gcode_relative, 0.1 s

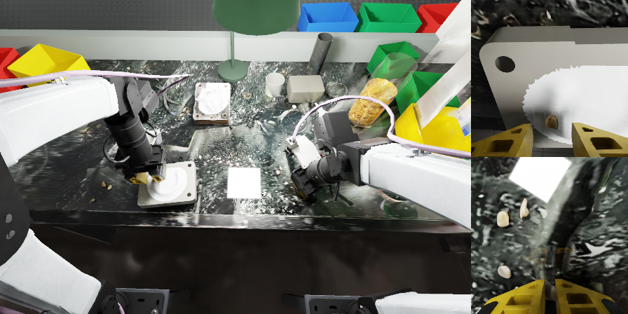R 299 -160 19, 26 20 -95, 55 -83 -2, 6. L 272 213 60, -23 -2 -97, 15 -99 -1, 25. Camera 56 -1 559, 49 2 -87, 3 -100 -1

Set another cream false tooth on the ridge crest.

T1 G91 G1 X-0.9 Y13.4 Z8.0 A0.1 B-0.1 C1.9 S2.0
T2 G91 G1 X0.9 Y4.6 Z4.0 A0.1 B-0.6 C1.8 S25.6
